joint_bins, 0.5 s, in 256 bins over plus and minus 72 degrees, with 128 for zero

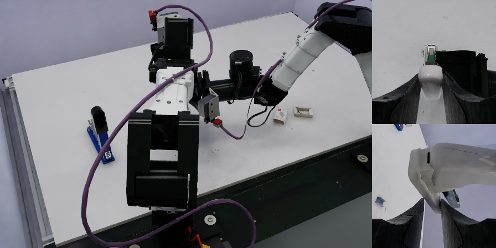R joints 51 122 59 57 -17 -83, 343 148 121, 37 92 -11, 17 4 98, 25. L joints -27 57 44 -13 -10 -12, 304 174 205, 86 -25 -44, -23 -97 10, 28. Camera -425 479 755, 67 -31 -67, -42 -91 0

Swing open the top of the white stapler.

128 128 128 128 128 128 71 136 127 126 130 128 128 0
